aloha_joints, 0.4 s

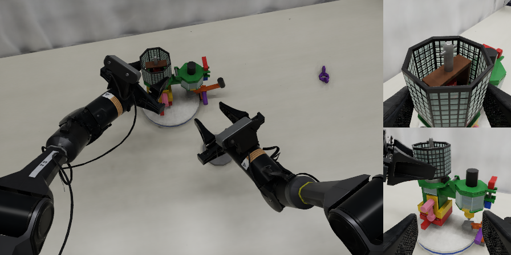R joints 24 106 -33 -1 -58 0, 392 -87 159, 87 47 -16, 48 -88 1, 59. L joints -19 121 -76 54 -29 -41, 513 32 164, 68 -64 -35, -69 -73 0, 66. Camera -6 9 986, 42 -5 -91, -13 -99 0
[-0.325, 2.119, -1.326, 0.937, -0.510, -0.709, 0.67, 0.426, 1.852, -0.580, -0.010, -1.010, 0.003, 0.60]

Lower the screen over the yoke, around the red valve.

[-0.324, 2.124, -1.323, 0.933, -0.530, -0.698, 0.25, 0.426, 1.852, -0.580, -0.010, -1.010, 0.003, 0.61]
